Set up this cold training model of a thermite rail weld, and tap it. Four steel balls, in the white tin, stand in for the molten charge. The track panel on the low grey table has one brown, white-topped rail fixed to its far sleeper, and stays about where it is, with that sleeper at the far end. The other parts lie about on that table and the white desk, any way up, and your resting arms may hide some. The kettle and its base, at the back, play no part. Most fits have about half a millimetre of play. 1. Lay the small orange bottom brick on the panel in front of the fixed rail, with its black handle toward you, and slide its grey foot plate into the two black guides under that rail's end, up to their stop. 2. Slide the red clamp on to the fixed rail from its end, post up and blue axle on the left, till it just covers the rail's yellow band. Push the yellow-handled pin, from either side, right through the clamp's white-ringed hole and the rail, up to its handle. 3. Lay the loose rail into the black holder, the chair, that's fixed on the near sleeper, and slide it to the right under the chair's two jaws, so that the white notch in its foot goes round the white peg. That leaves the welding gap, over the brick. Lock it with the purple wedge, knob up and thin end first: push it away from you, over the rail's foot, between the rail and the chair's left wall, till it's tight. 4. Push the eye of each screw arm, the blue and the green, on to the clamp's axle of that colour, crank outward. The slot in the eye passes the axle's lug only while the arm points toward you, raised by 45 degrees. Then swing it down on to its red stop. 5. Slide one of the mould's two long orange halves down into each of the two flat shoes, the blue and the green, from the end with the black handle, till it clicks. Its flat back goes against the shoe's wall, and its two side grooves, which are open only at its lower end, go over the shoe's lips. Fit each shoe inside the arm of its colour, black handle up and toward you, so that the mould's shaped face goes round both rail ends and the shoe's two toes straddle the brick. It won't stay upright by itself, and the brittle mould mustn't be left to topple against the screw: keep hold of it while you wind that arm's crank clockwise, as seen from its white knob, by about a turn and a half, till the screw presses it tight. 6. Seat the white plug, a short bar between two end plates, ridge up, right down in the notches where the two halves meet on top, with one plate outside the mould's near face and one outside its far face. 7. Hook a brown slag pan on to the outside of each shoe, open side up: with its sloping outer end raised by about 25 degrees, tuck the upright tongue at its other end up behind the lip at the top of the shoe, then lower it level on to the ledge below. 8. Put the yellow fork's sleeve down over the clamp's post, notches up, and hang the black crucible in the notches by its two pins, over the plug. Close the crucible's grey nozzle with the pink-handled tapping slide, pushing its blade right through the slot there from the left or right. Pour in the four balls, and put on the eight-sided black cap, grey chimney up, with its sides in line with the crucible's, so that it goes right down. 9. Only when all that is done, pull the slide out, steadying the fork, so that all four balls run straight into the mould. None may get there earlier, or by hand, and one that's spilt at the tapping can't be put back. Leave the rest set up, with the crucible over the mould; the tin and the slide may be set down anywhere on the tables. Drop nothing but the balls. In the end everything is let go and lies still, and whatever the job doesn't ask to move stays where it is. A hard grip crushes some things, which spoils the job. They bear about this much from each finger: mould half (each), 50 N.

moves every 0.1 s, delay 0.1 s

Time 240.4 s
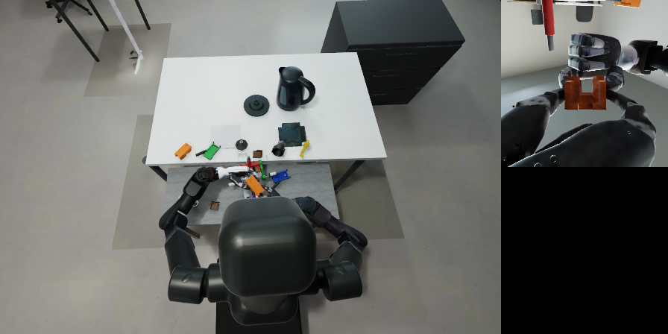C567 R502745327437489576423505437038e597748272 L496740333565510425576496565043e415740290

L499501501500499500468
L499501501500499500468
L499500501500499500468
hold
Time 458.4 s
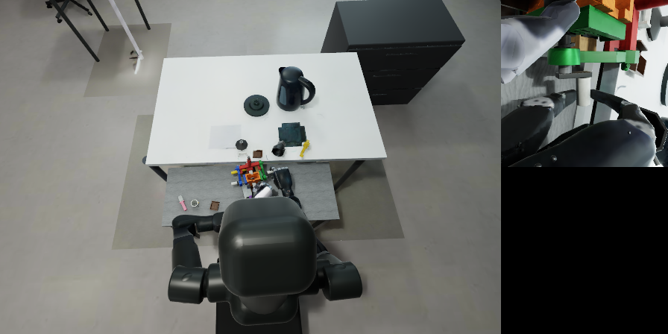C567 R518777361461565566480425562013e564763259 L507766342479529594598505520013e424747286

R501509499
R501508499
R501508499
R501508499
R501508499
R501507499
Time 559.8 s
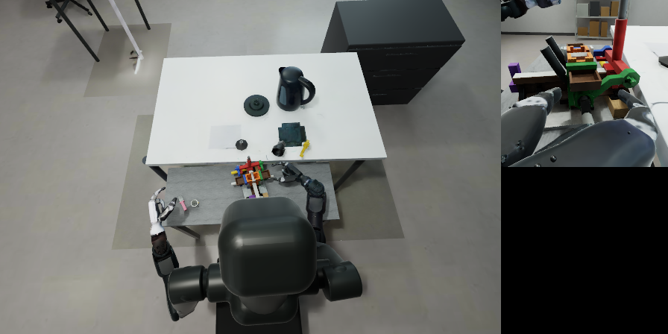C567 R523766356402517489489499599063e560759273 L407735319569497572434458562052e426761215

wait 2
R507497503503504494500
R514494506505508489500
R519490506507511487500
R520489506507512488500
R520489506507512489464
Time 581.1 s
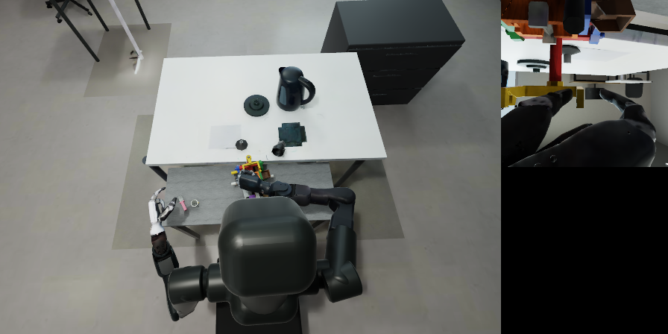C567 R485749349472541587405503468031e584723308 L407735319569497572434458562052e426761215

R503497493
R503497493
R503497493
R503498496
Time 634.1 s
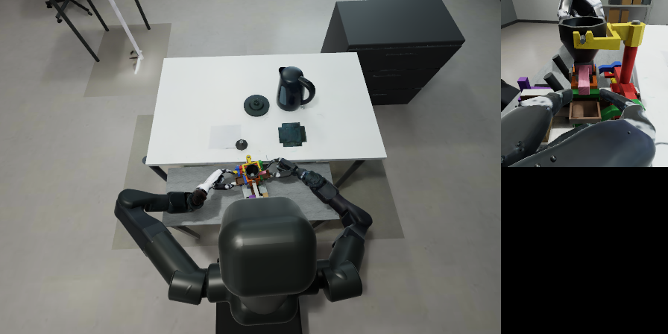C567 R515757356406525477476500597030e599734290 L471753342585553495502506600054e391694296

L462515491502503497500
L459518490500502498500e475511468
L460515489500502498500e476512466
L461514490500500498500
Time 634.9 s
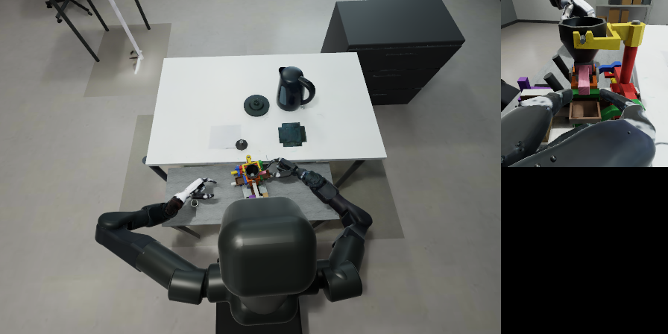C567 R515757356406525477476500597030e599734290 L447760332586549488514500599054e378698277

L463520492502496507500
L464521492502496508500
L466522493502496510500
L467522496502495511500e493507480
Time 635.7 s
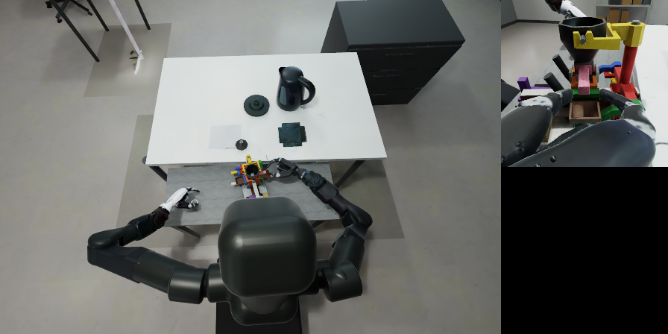C567 R515757356406525477476500597030e599734290 L426774326573568496508498600054e373702263

L483514498500496507500
L488510498500497505500
L491509497499498504500e499506491
L491509497499498503500e499507491
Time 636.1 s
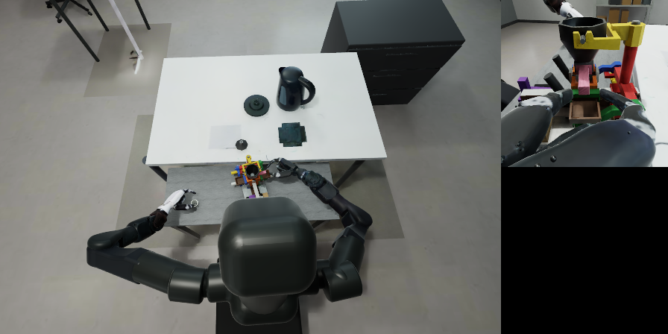C567 R515757356406525477476500597030e599734290 L421778325568574498505498600054e372702262

L491509497499497503500
L491509497499497503500
L493508498499498503500
L493508499500498503500
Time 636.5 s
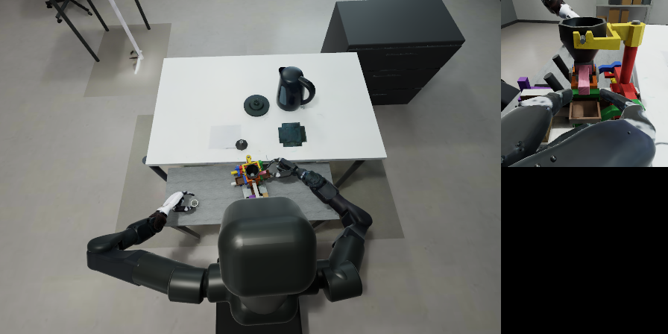C567 R515757356406525477476500597030e599734290 L419781324565576498503500600054e372704260

L492508499500498503500
L495506499500498502500
L497503500
L498502500
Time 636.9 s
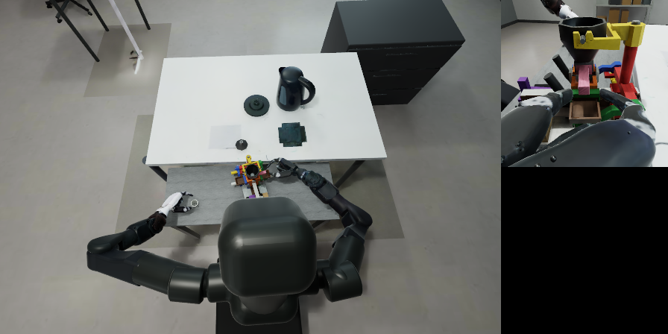C567 R515757356406525477476500597030e599734290 L417782323563577499502500600054e372704259

L498502500
L499502500
L499502500
L499502500
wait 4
L504505500
L508511500499500501500
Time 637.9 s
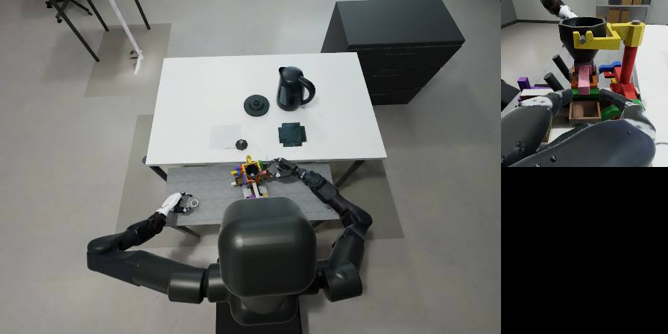C567 R515757356406525477476500597030e599734290 L417783323563578500501500600054e372704259

L511513500
L512512500
L509510500
L507510499
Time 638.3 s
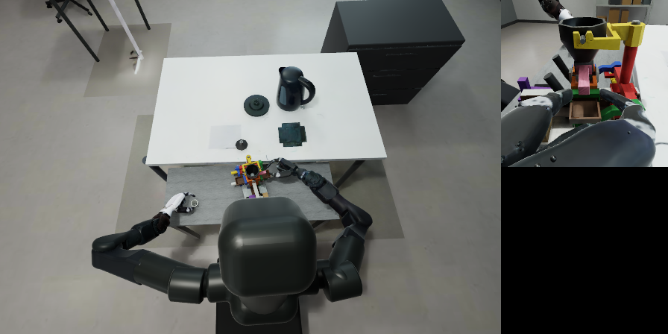C567 R515757356406525477476500597030e599734290 L420786324562578500500500600054e373707261

L504506499
L502503498
L501501499500500500460
L501500499500500500460
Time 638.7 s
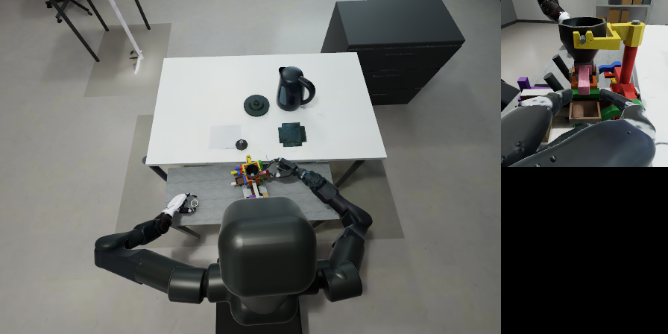C567 R515757356406525477476500597030e599734290 L421788324562578500500500600047e374709261

L501500499500500500465
L501500499500500500472
L501500500500500500472
L500500500500500500472
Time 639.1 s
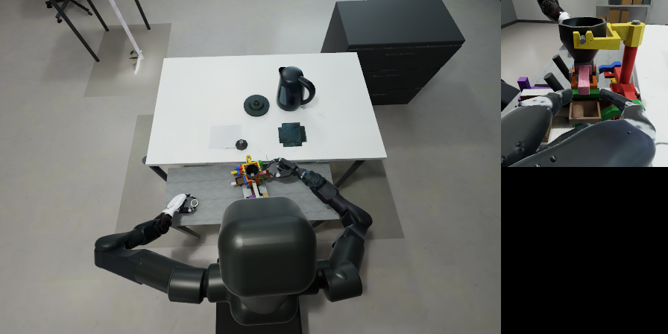C567 R515757356406525477476500597030e599734290 L421788324562578500500500600035e374709261

Le499503495
Le499503495
L499496500
L499491502
L501485503
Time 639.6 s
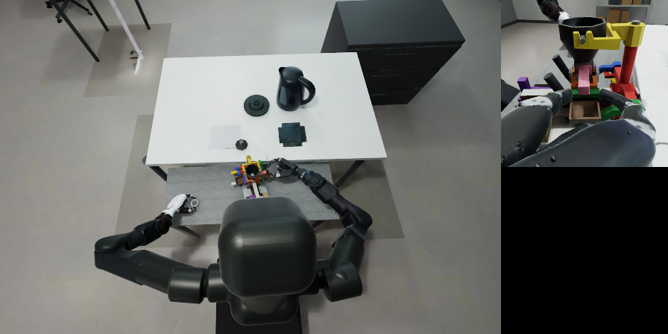C567 R515757356406525477476500597030e599734290 L421788323562578500500500600035e374709260

L499481504
L499477504
L499475504
L499481505
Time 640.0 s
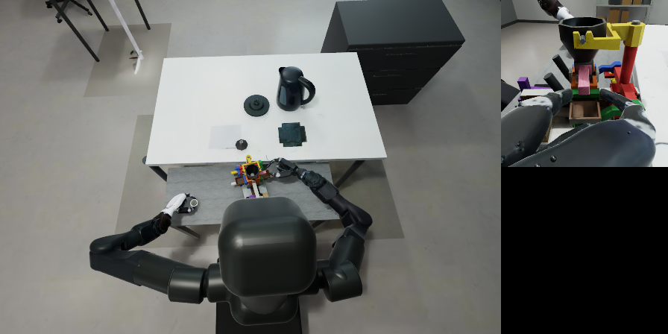C567 R515757356406525477476500597030e599734290 L422783323562579498500502600035e372706259

L499489505
L500495503
L500496503
L500496503
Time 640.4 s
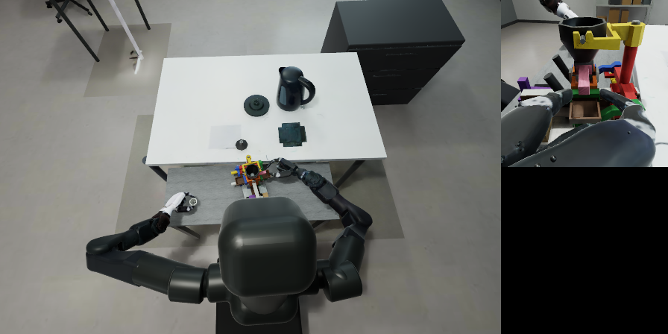C567 R515757356406525477476500597030e599734290 L421780323562579499501501600035e372703259

L499497502
L499498501
hold
hold
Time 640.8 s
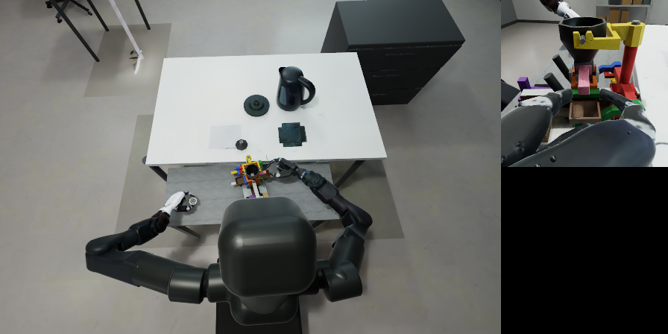C567 R515757356406525477476500597030e599734290 L421779324562579499500500600035e372703259

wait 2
L512495508502505499490
L523490517504510498490
L529484524506512497490
L532482527507512497490
L528485523506511498490
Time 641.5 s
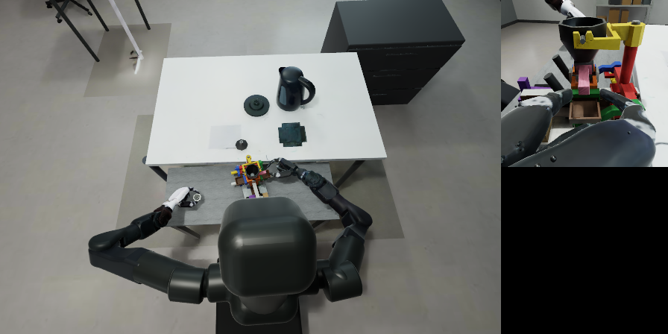C567 R515757356406525477476500597030e599734290 L427777328563578496510498599035e373704262

L528485523505512498490
L529485524505512498490
L529484525505512498490
L531483523504512498490
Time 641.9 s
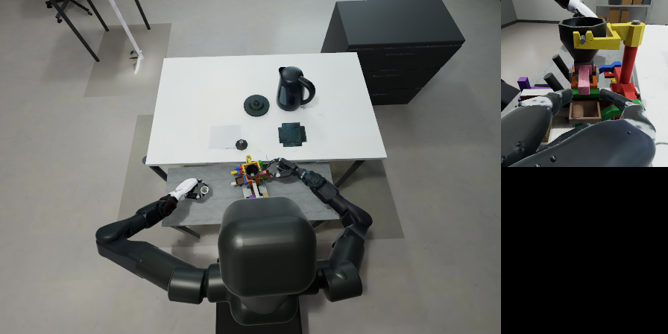C567 R515757356406525477476500597030e599734290 L438771337563577489527491596035e377705271

L532482523503512499490e515508521
L531481522503512498490e515509520
L536475523504514497490
L540472524503516497490
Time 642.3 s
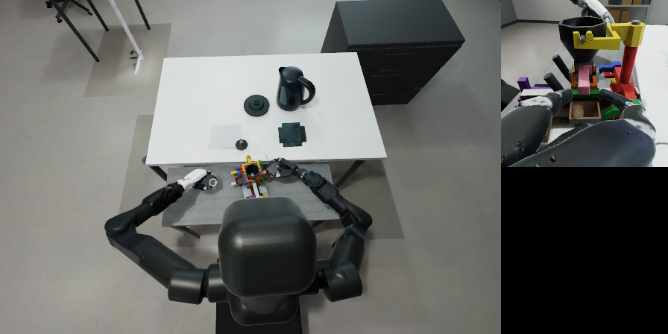C567 R515757356406525477476500597030e599734290 L448765344562576481543488590035e382707280

L544465524504518497490
L544460523505518497490
L541456518505518498490e528497531
L538454516505518499490e529505526
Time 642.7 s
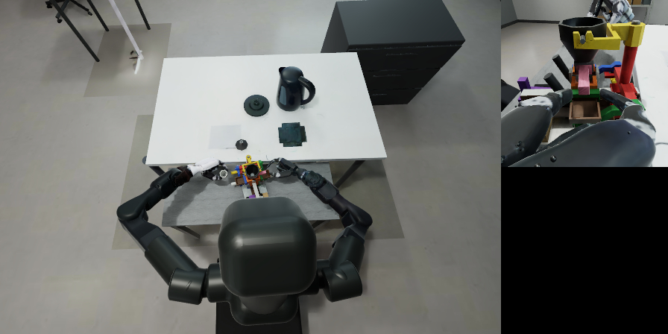C567 R515757356406525477476500597030e599734290 L463753351557575468563484576035e390706292

L537451515506517499490
L537451514505516500490
L537462513501510502490
L536475512498504503490
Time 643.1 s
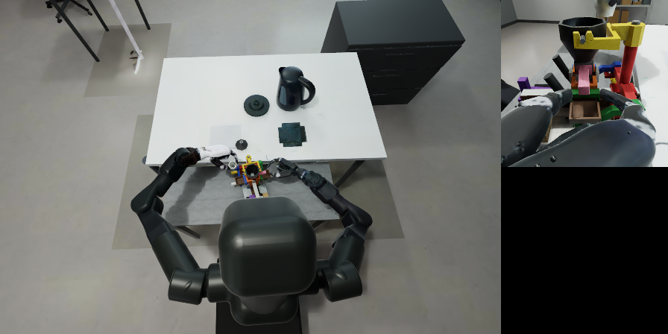C567 R515757356406525477476500597030e599734290 L475737356547578459579484559035e401708302

L529486509497501505490
L519491505498501503490
L516497503497501503490e517502508
L515501503496500504490e517505507
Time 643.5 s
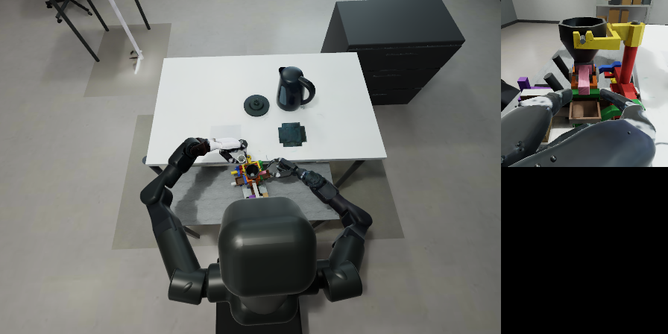C567 R515757356406525477476500597030e599734290 L484732359541579455581490557035e409705308

L517500503497499502490
L514500502497499502490
L510500502
L509500502499500502490
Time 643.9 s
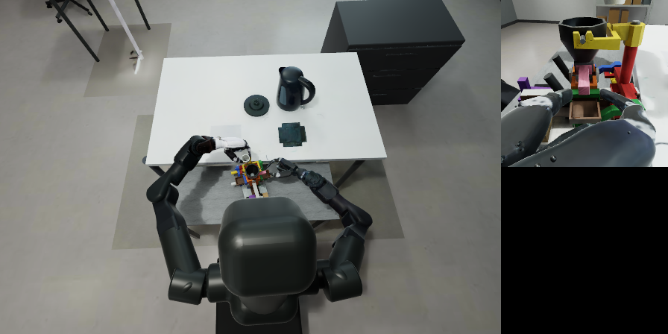C567 R515757356406525477476500597030e599734290 L488732360539579452581495559035e414706311

L510501501498500502490
L510501501498499503490
L510501501498499503490
L507501500e508503502
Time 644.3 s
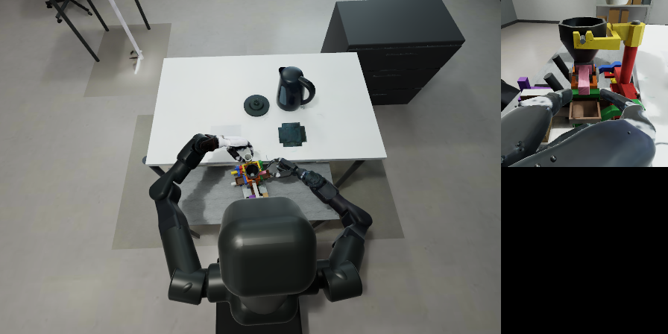C567 R515757356406525477476500597030e599734290 L491732361538578451580499560035e416705312

L504501499e505504501
L504499500
L502501500
L502502500
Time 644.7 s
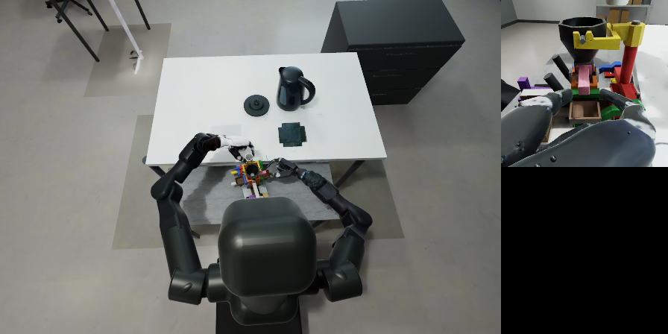C567 R515757356406525477476500597030e599734290 L492732361536579451580500560035e417705313

L502502499
hold
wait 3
L501500500507500501490
L500501499513500502490
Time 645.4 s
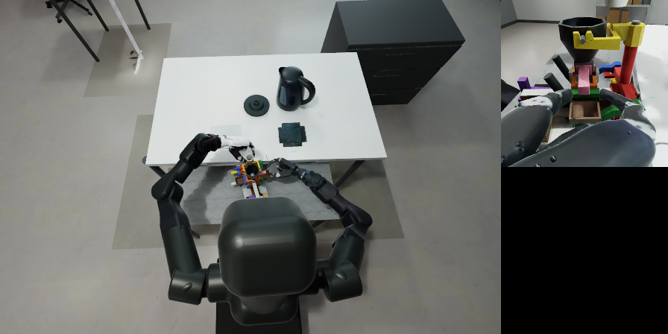C567 R515757356406525477476500597030e599734290 L492733361536580451580500560035e417706312

L500500496516501502490
L497501497516500503490
L498502497516500503490
L499502496516500503490
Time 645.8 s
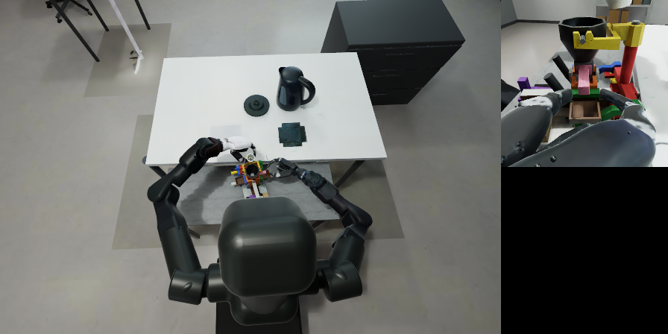C567 R515757356406525477476500597030e599734290 L494733361533590470580491559035e413707310

L499502496515500503490
L498502495515500503490
L498502496516501503490
L498502495516501503490
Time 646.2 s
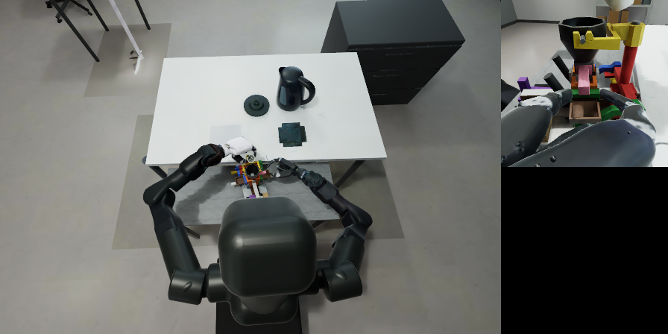C567 R515757356406525477476500597030e599734290 L494733360528596491581482556035e410708308

L499503495515500503490
L499503495515500503490
L499503494515501503490
L499503494516501503490e495513491
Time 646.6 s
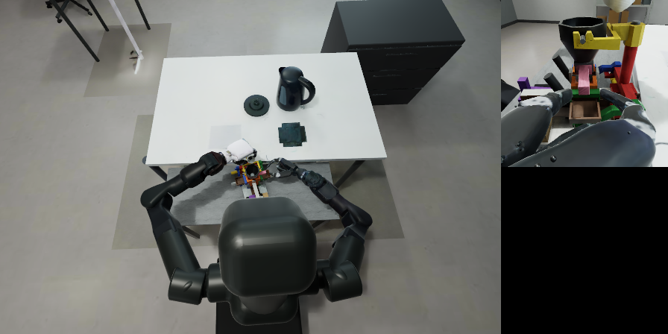C567 R515757356406525477476500597030e599734290 L494733360523597513582474551035e407710305

L499504495516500503490e496516491
L500505493514500503490
L501503494514501503490
L502503494515501503490
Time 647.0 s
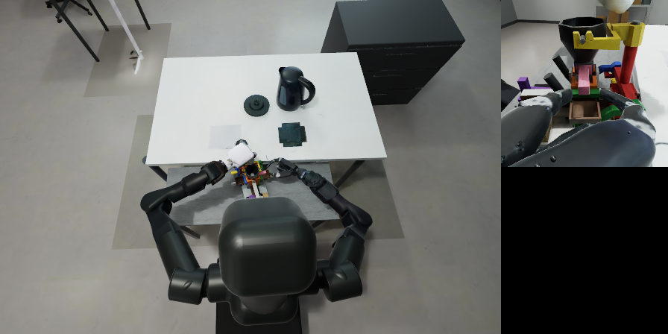C567 R515757356406525477476500597030e599734290 L493734359517592535583468545035e405715302

L501504495509501501490e500515492
L501504494e500512494
L499502497
hold
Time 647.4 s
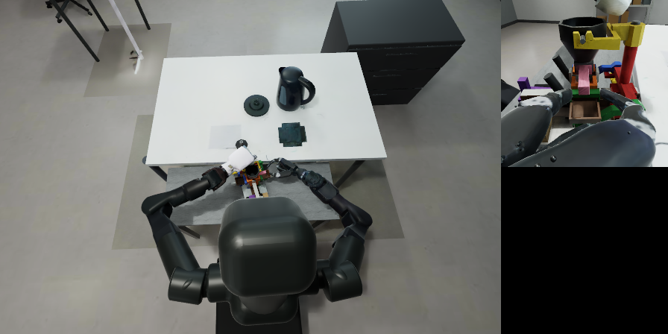C567 R515757356406525477476500597031e599734290 L493736358515588544584465542035e405718300

hold
hold
hold
hold
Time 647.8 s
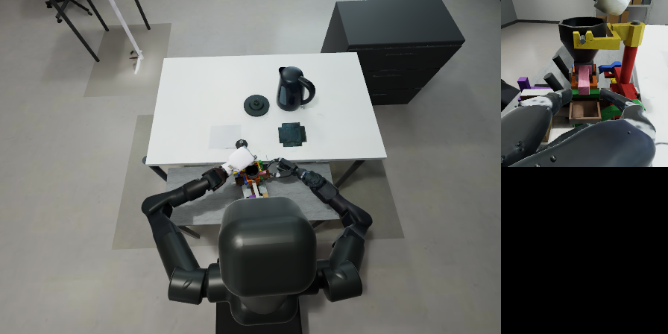C567 R515757356406525477476500597031e599734290 L493735357515588544584465541035e405718300

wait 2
L500501500504500501490
L500502499509499501490
L500504497510500501490
L501507495510500502490e503523488
L501506495510500502490e504526486
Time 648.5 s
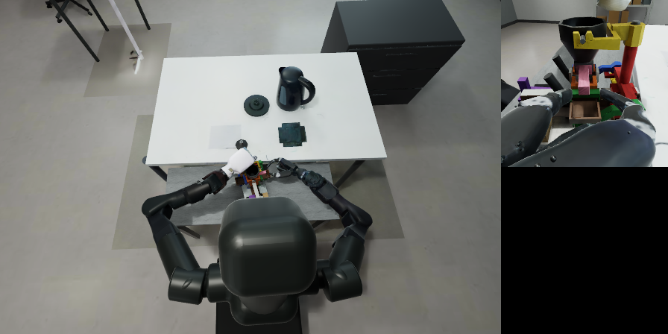C567 R515757356406525477476500597031e599734290 L493735358512582556585463536035e405721298

L502507493508500501490
L502506494509501501490
L502504495510501501490
L503504495510500501490e505521487
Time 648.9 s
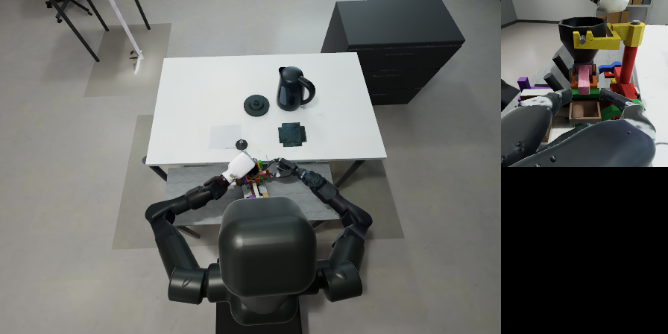C567 R515757356406525477476500597031e599734290 L493736357509573568587461530035e406728294

L503504494510500501490e506524485
L503505494509500501490
L502504495509500501490
L502503495510501501490
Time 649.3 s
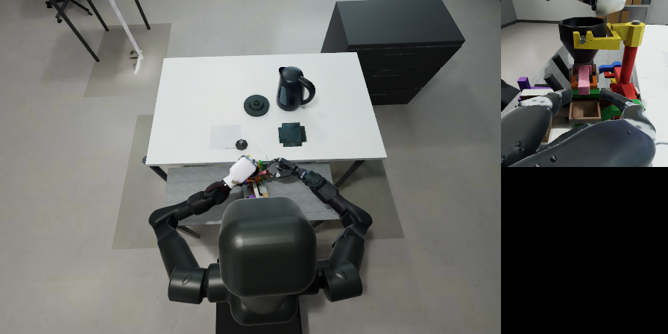C567 R515757356406525477476500597031e599734290 L493736356506561579588460524035e407734290

L503504494510501501490e505519485
L502506495510500502490e507521483
L502506495509500501490
L501505496509500501490
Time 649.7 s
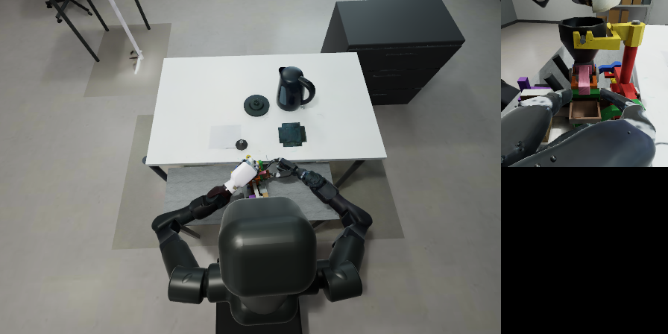C567 R515757356406525477476500597031e599734290 L494736354505547588590460517035e409739286

L501505497510500501490
L502505496510500501490e507516485
L502506496509500502490e508518484
L501506496509500501490
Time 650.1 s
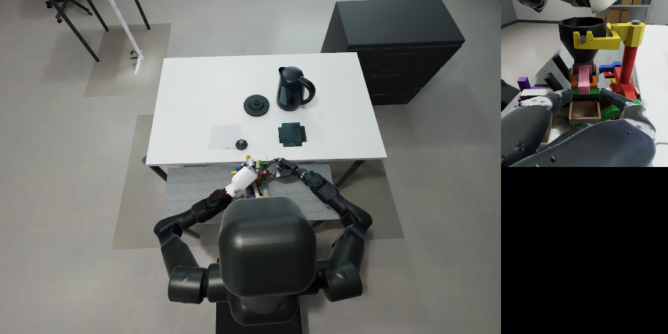C567 R515757356406525477476500597031e599734290 L494736353503532595592461510035e410743282

L500505497510500501490
L500504498510499501490
L501504497510500502490e510515485
L503504496510500502490e512517483
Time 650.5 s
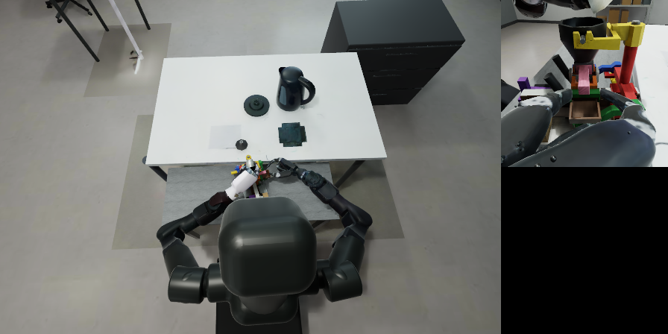C567 R515757356406525477476500597031e599734290 L494736352502517599593463504035e412747278

L501506497509499501490
L500505499505500500490
L500503500
Le504504496
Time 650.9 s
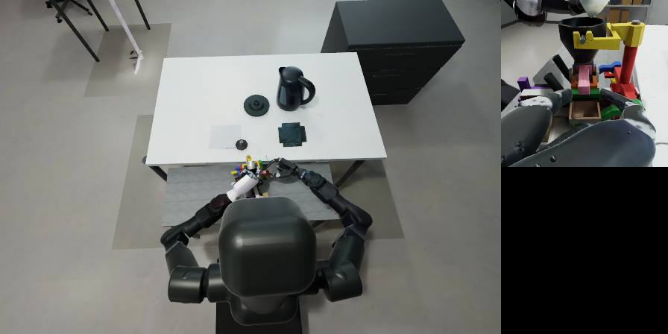C567 R515757356406525477476500597031e599734290 L495738351502506600594466500035e415751274

Le504504496
hold
hold
L500501501492500498490
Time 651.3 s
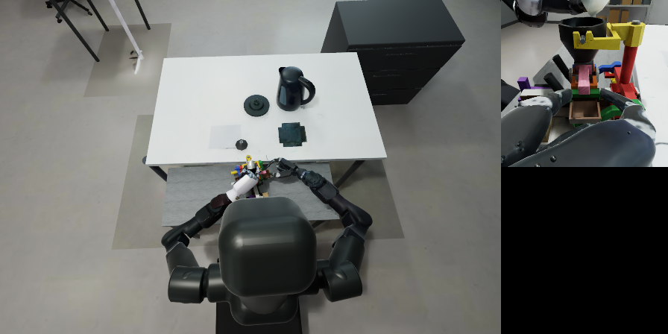C567 R515757356406525477476500597031e599734290 L494737351502506600594465500035e415752273

L500500503484500497490
L499496503482500496490
L500494503483500497490
L499494504484500497490
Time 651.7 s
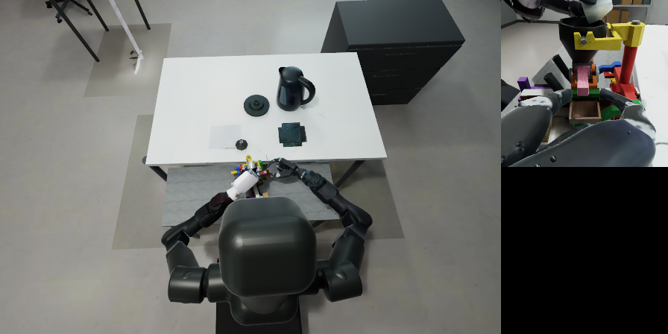C567 R515757356406525477476500597031e599734290 L495739352503528596592461508035e416751275

L498493505484500497490
L497493505484500497490
L498492506484500497490
L498492506484500497490
